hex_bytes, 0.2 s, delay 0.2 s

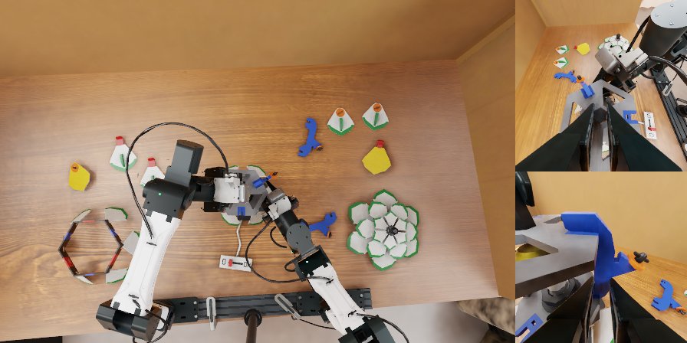R 30 951 78, -50 22 84, 86 -2 51, 19. L -29 863 58, 77 64 -1, -1 0 -100, 16. Camera 1115, 1 99 12, 100 -1 0

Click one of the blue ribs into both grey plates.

7F38157E07EE7F480CFFF7F67FF7FF80B8017FEFFF
